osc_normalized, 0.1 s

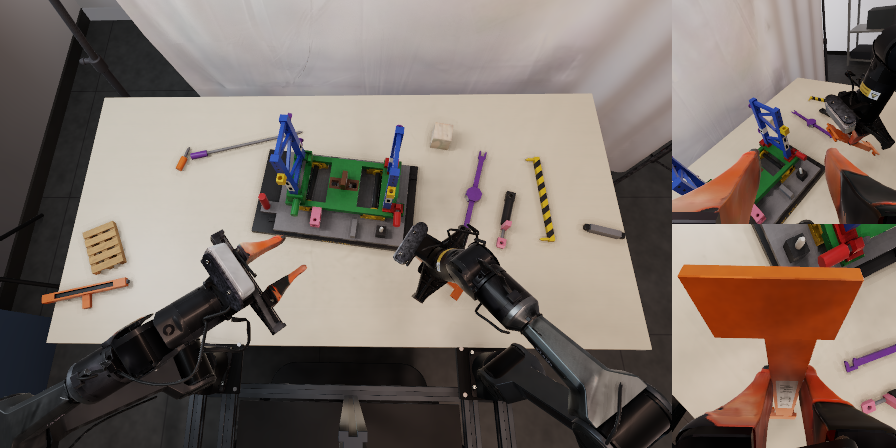R 207 -167 166, 28 9 -96, 81 -56 19, 20. L 156 89 394, 61 -73 -31, -79 -59 -17, 43. Camera 2 -3 980, 33 3 -94, 2 -100 -3

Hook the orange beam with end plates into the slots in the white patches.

[-0.016, 0.107, 0.101, 0.158, -0.007, -0.047, 1.00, 0.000, 0.000, 0.000, -0.005, 0.001, 0.003, 0.11]
